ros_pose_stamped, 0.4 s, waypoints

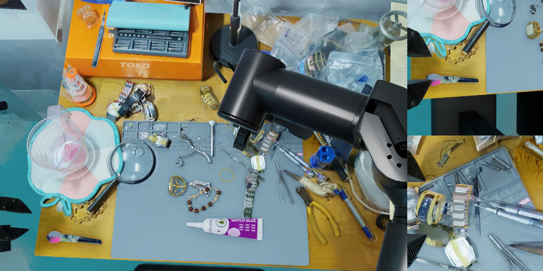R 462 -93 18, -1 -1 -100, -93 38 0, 67. L 212 365 139, 0 -43 -90, -100 0 0, 30. Camera 162 -4 987, 28 2 -96, 6 -100 0
right_pose: {position: {x: 0.4620, y: -0.0931, z: 0.0182}, orientation: {x: 0.559, y: -0.829, z: 0.000, w: 0.004}}
right_gripper: {position: 0.0666}
left_pose: {position: {x: 0.2124, y: 0.3651, z: 0.1388}, orientation: {x: 0.691, y: -0.688, z: 0.158, w: 0.156}}
left_gripper: {position: 0.0295}

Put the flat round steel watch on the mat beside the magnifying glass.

right_pose: {position: {x: 0.4615, y: -0.0925, z: 0.0121}, orientation: {x: 0.559, y: -0.829, z: 0.000, w: 0.005}}
right_gripper: {position: 0.0665}
left_pose: {position: {x: 0.2124, y: 0.3650, z: 0.1385}, orientation: {x: 0.691, y: -0.688, z: 0.158, w: 0.156}}
left_gripper: {position: 0.0302}
